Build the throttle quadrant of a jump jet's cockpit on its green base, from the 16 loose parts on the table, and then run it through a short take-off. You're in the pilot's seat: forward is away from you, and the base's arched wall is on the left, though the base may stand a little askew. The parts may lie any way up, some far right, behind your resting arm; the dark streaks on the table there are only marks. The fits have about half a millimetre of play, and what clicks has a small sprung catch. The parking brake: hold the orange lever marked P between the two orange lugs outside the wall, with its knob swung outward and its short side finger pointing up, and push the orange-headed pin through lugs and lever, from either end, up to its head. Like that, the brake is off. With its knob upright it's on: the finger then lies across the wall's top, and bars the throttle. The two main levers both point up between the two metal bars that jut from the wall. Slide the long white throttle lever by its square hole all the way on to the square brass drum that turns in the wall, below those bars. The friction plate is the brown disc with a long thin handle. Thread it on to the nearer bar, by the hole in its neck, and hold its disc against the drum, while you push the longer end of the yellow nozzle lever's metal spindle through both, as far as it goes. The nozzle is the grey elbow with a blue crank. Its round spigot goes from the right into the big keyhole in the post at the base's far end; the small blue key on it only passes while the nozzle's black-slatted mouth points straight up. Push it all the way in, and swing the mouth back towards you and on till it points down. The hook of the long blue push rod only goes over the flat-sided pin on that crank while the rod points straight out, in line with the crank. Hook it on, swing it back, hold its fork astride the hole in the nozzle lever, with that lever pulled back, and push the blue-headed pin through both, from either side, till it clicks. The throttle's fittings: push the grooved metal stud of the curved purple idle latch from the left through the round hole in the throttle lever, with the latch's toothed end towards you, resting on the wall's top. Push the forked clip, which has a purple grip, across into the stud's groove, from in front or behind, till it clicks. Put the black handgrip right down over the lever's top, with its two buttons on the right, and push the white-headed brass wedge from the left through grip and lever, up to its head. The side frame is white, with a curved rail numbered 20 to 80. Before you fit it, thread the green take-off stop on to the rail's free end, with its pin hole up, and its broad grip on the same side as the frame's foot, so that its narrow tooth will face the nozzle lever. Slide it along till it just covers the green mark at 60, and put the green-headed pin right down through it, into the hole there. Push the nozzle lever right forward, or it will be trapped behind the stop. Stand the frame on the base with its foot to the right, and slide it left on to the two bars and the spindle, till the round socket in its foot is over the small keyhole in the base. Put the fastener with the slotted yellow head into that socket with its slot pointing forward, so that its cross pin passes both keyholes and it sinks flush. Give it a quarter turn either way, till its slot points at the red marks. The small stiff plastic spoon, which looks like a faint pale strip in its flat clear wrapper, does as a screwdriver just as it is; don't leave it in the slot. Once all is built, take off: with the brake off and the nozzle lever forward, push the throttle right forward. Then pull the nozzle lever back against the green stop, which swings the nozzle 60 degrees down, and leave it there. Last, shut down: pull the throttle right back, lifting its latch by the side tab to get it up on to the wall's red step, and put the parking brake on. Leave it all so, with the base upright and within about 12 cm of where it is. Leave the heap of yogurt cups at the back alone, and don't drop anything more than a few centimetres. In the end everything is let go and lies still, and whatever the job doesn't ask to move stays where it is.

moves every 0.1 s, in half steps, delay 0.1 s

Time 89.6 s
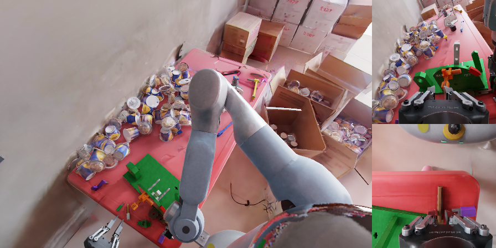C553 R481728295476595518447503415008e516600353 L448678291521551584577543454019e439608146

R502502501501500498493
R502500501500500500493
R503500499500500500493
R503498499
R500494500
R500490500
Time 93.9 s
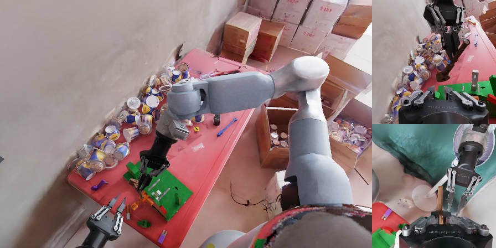C553 R458660306451560437416449517008e585609370 L451662303517543589580546462019e436606151

R441568529463524497493e475550507
R454550517477514498493
R465538512486510500493
R481516506493506500493
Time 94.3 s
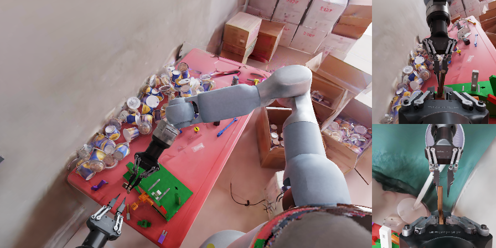C553 R448670310443548433419454537008e582616371 L451662303517543589580546462019e436606151

R494508501
hold
hold
L504502505
L506504509499498502500
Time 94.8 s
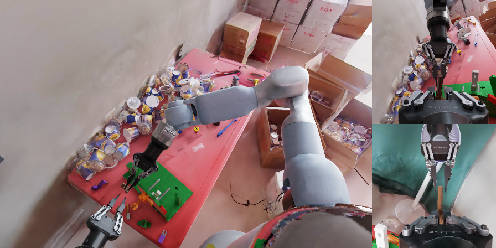C553 R448672310443547433419455538008e581617371 L451662303517543589580546462019e435606152

L506504509
L506504509
L504506512
L502504508
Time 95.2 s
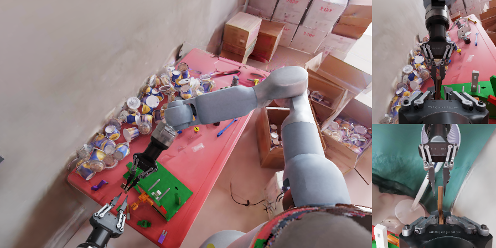C553 R448672310443547433419455538008e581617371 L453664305516544588580546462019e434605154

L500504510
L499504512
L500504510
L500504510
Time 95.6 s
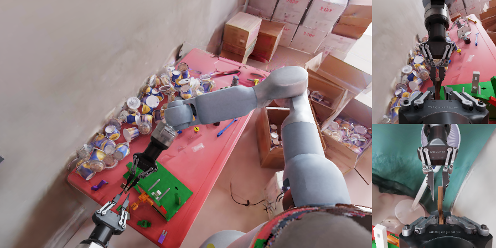C553 R448672310443547433419455538008e581617371 L453664306516544588580546462019e433605156

L501504513
L499502509
L497500505500500500481
L496500502500500500481
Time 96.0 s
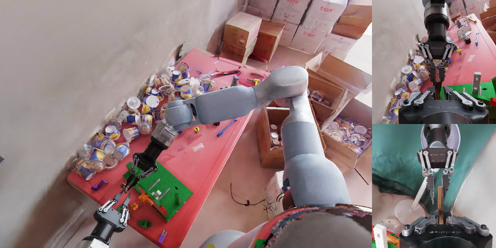C553 R448672310443547433419455538008e581617371 L453665308516544588580546463011e432605158

L500500500501500498490
L502500501501500498492
L502500501500500500492
L502500501500500500492
